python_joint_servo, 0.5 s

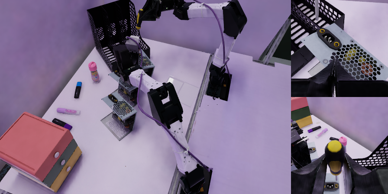R joints -17 88 67 32 -63 11, 436 -274 342, 68 72 9, 73 -69 -2, 26. L joints -38 135 113 3 47 13, 424 -177 171, 7 -97 -23, -100 -7 1, 0. Camera 84 595 942, 21 -57 -80, -94 -35 0
right.servo_j([-0.293, 1.531, 1.177, 0.551, -1.096, 0.196])
right.gripper.move(0.026)
left.servo_j([-0.672, 2.350, 1.978, 0.048, 0.813, 0.224])
left.gripper.move(0.000)

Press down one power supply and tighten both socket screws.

right.gripper.move(0.000)
left.servo_j([-0.671, 2.343, 1.943, 0.088, 0.807, 0.221])
